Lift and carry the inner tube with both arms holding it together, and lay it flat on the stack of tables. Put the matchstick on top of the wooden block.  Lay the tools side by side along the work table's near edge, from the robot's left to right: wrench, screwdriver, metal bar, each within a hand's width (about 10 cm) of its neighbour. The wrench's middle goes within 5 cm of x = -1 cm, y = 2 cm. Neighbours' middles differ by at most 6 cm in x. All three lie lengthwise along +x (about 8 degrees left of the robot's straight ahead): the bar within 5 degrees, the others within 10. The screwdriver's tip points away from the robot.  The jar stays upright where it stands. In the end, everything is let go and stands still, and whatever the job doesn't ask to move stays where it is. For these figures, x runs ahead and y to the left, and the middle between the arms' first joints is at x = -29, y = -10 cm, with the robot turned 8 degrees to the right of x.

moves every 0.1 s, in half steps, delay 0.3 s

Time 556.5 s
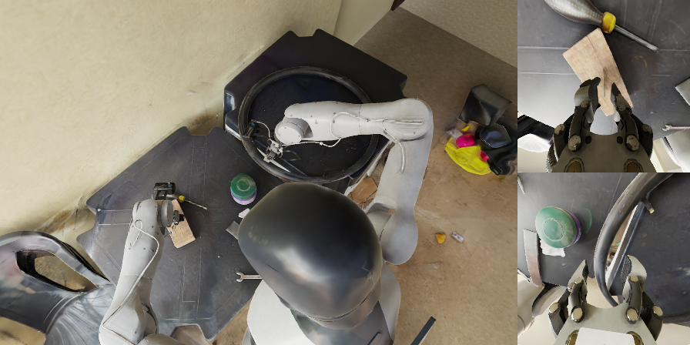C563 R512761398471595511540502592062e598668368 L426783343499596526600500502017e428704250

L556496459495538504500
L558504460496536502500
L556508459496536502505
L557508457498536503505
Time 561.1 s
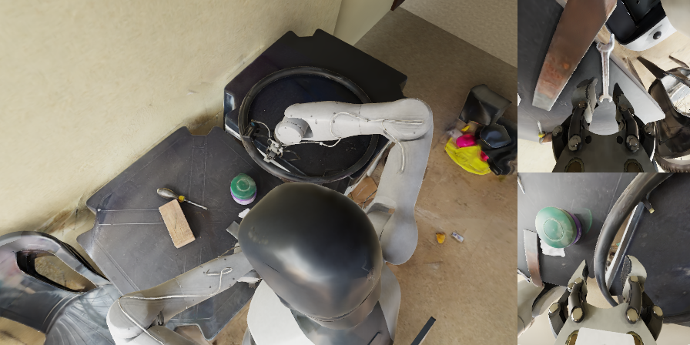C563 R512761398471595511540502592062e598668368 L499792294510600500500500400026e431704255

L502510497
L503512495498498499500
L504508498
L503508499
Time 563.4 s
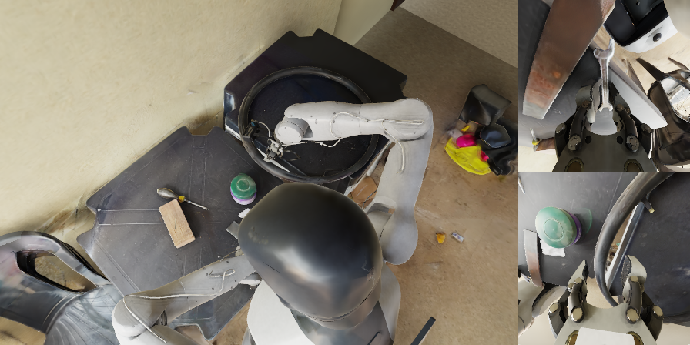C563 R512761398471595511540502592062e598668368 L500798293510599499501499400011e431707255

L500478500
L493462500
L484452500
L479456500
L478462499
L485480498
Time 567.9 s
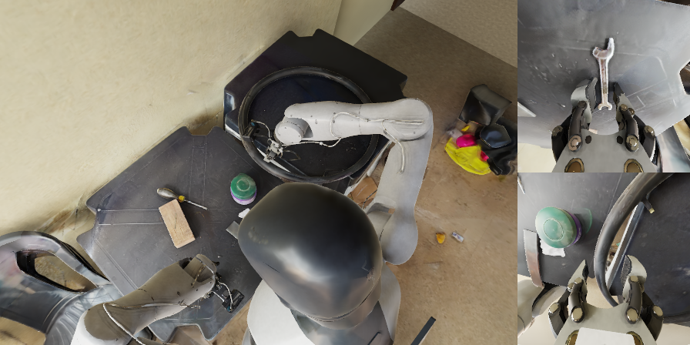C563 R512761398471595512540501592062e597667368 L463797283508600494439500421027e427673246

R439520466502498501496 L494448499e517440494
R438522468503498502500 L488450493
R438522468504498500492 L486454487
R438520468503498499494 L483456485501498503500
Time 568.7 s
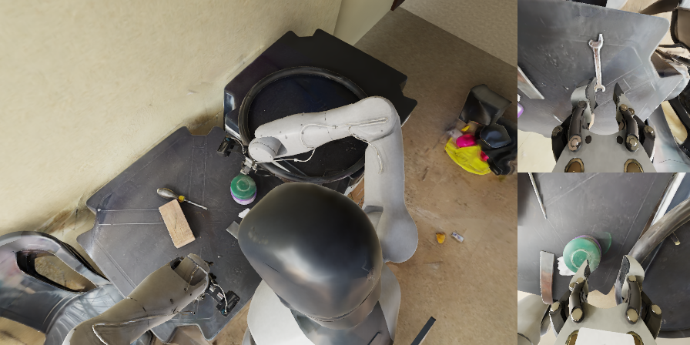C563 R489767387469594516540497592055e575668370 L460781280508600494439500420027e429658238

R436520467503498499492 L468474472502496504500
R435520469503498502494 L469476470501496503500e516468461
R438522468503498502492 L467478469502494501500e518468462
R438522468502498501494 L464478470501496503500
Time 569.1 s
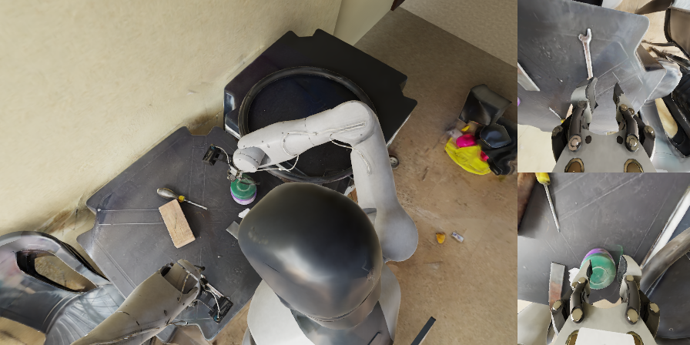C563 R476771382469593518539496592046e563671370 L454775275506600495441500419027e432650230

R436520467502498501492 L465478468502496504500
R436520467504500500494 L466478471502496504500
R436520467504500500492 L469478470501494503500
R435522464502498501494 L468478472501494503500
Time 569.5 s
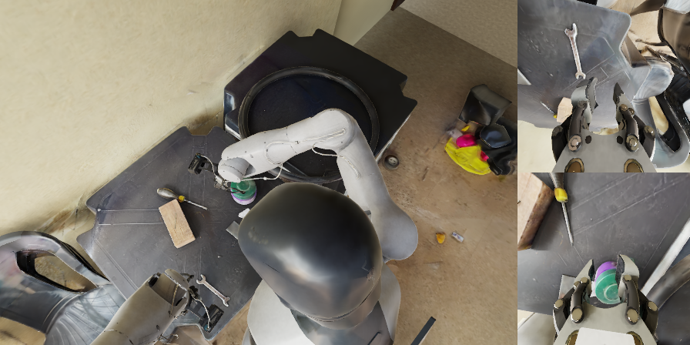C563 R464775376467592520539494592038e551675367 L447771268505600496443500418027e434645222

R438524468502498501493 L468478472502496504500
R442526468502498501495 L468478472502496504500
R464518479 L481486482
R471520483 L483488485
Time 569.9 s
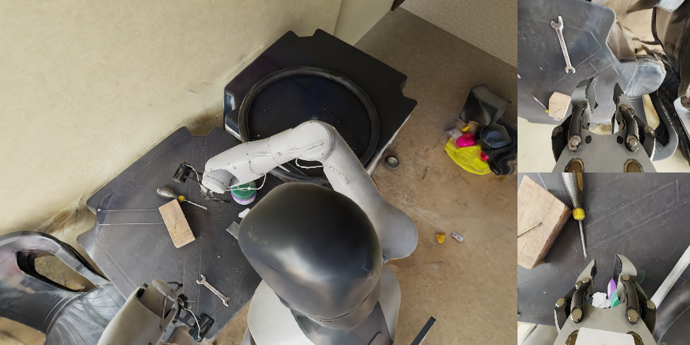C563 R451779371467592522539492592030e540680362 L441766262503600497446499416027e437642213

R470520487 L484488484502498501500
R470522480500500500500 L481488484
R477518484e471508474 L485492489
R484516488e475502476 L489492491502498501500
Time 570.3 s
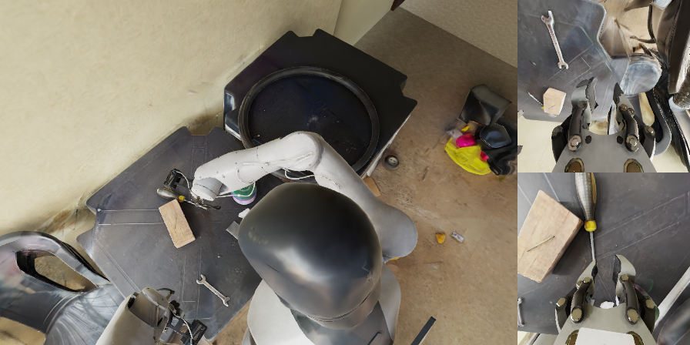C563 R443782367466591523538491592028e532684357 L437764258502600498447499415027e440640208

R486512496 L491492492
R488508497503500499500 L492494493
R491510495 L494496494499498502500
R491510495 L493496496
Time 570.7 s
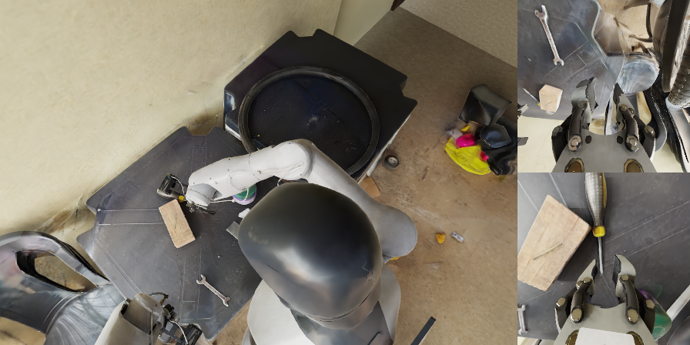C563 R439786365466591522538492592028e527687353 L434762256502600499449500414027e442639204

R493512496 L493496496
R493512496 L493494496
R495508497e487494483 L495496497
R497504498e489488487 L496496500
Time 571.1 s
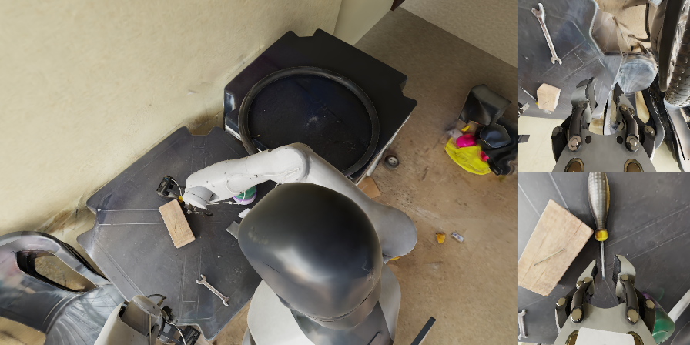C563 R437787364466591523538491592028e525689351 L433761255501600498449499414027e443639203

R498498503
hold
hold
hold
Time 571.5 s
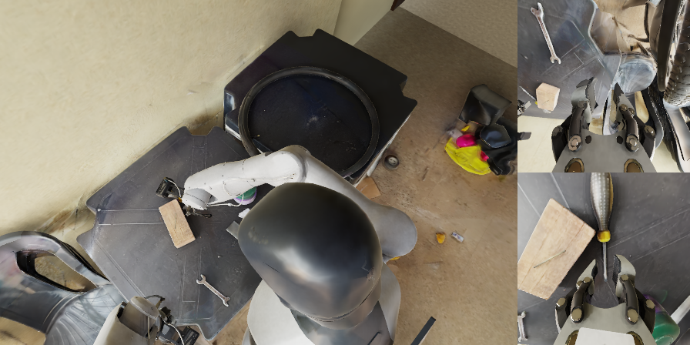C563 R436789363467591523538491592028e523689349 L432761254501600498450499414027e443638203

R499504502502498501500
R499510502
R500512500
R500514500
R498514503
R499512502
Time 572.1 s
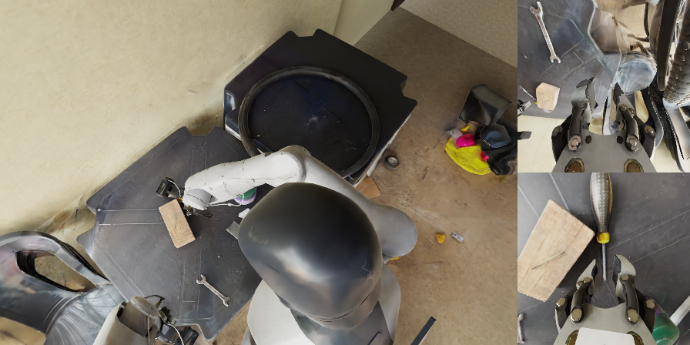C563 R436790364466591524538490592028e523689349 L432761254501600498449499414027e443638203

R499512502e492498490
R499514502501498503500e491498488
R500510504
R501510503
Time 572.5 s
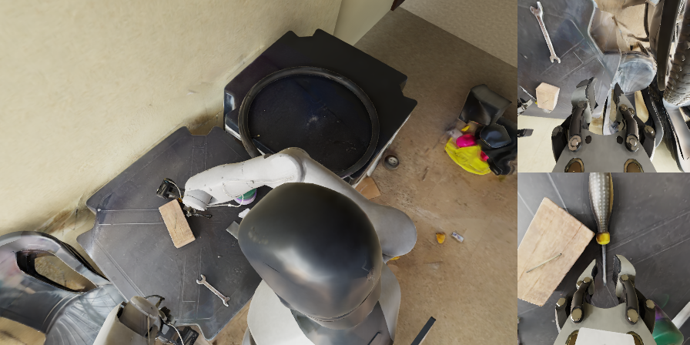C563 R436792364466591523538491592028e522691348 L432761254501600498449499414027e443638203

R500512500
R501512498
R500512500
R500512500
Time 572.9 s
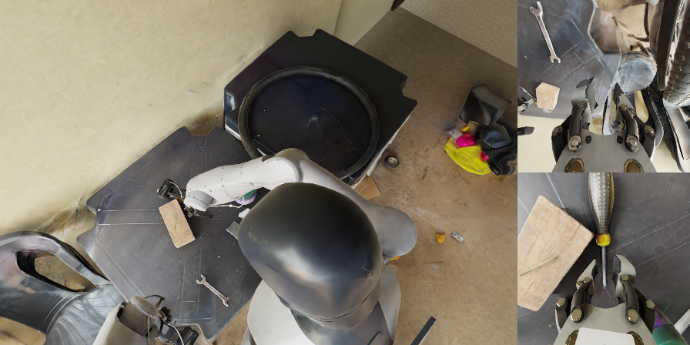C563 R436794364464590524537490592028e521691347 L432761254501600498449499414027e443638203

R500512500
R500510500e491500488
R500508500e491498488
R501504503
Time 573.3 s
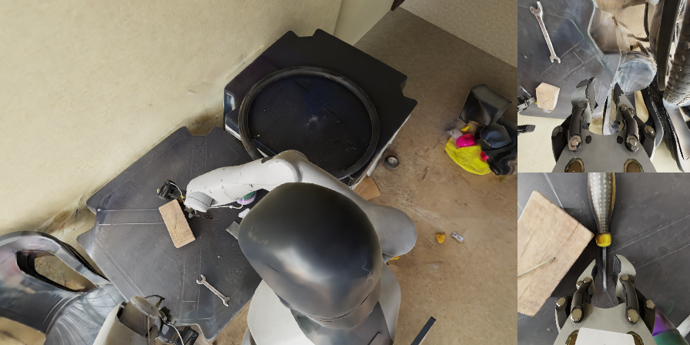C563 R436796364465590524537491592028e521692346 L432761254501600498449499414027e443638203

R499502502
R500504500
R500504500500500500472
R500504500500500500472
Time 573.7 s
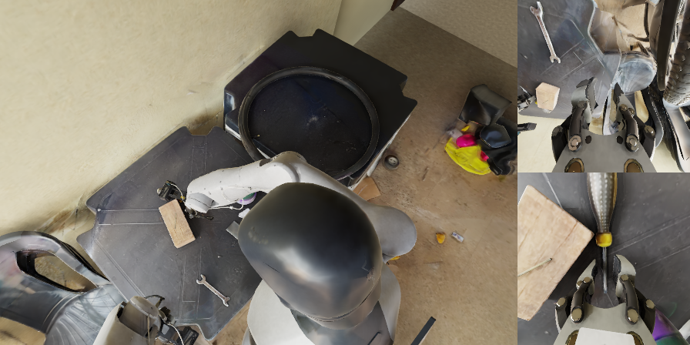C563 R436798364465590524537490592027e520692345 L432761254501600498449499414027e443638203

R500502500500500500484
R500502500500502500495
R500500500500502500495
R500500500500500500495
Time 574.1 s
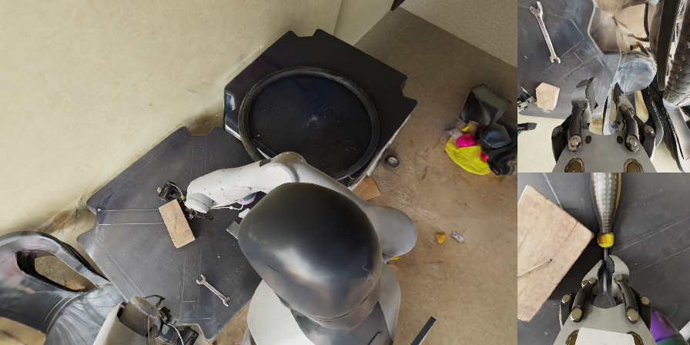C563 R436798364464590524537490592006e520693345 L432761254501600498449499414027e443638203

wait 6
R500494500
R502488501
R501484503
R500486504
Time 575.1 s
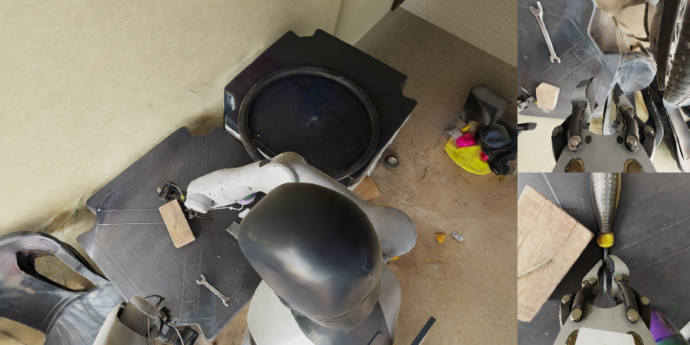C563 R436798364465590524537490592006e520693345 L432761254501600498449499414027e443638203

R500486504
R501486503
R500482504
R500482504
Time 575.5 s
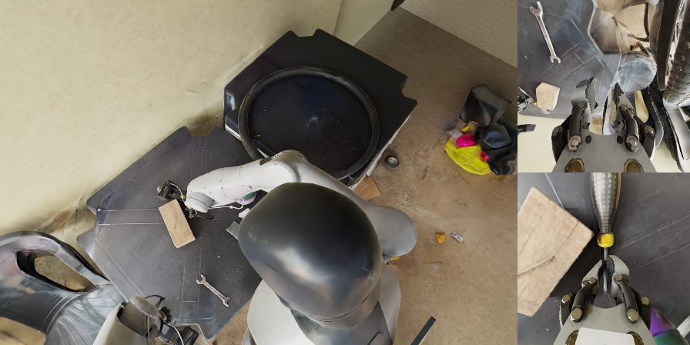C563 R436796364465591523537490593006e520691345 L432761254501600498449499414027e443638203

R501480505e499480495
R502482504e499480495
R500480504
R499484502
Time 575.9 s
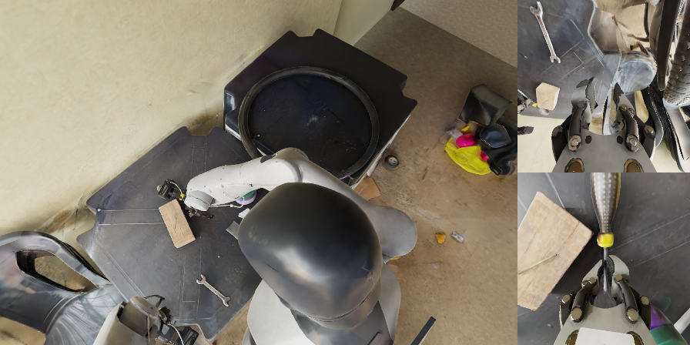C563 R436794364465591523537491592006e521689346 L432761254501600498449499414027e443638203

R499484502
R501482503
R502480504
R502482504
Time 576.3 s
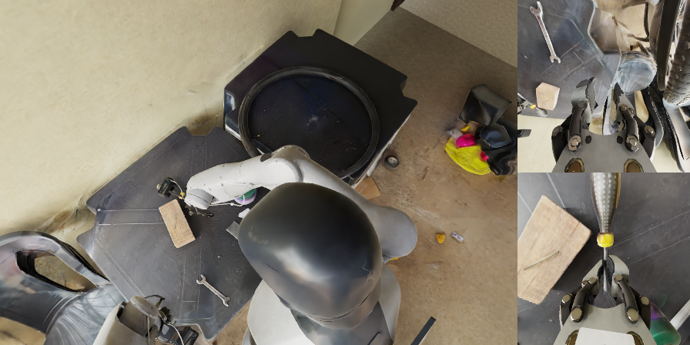C563 R437791365465591524537490592006e521685345 L432761254501600498449499414027e443638203

R502482504
R502482504
R502482504
R502482504
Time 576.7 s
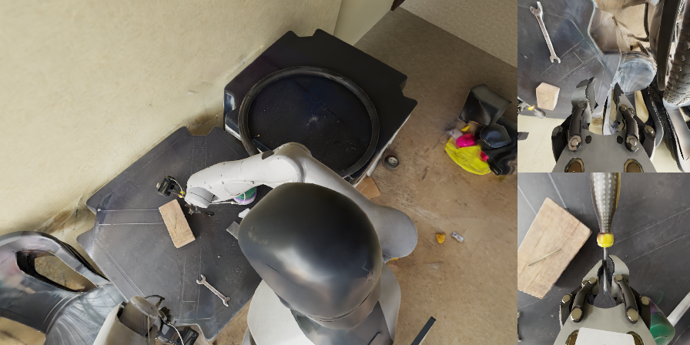C563 R437788365465591523537490593006e522683346 L432761254501600498449499414027e443638203

R503482502
R503482502
R503482502
R503484502
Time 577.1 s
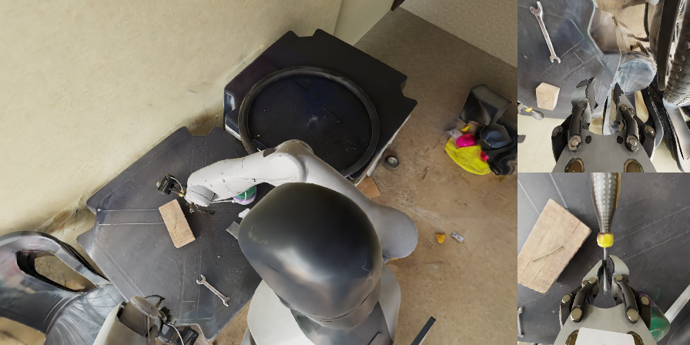C563 R438786365465591523537490593006e523680346 L432761254501600498449499414027e443638203

R502488501
R499494502
R499496502
R499496502
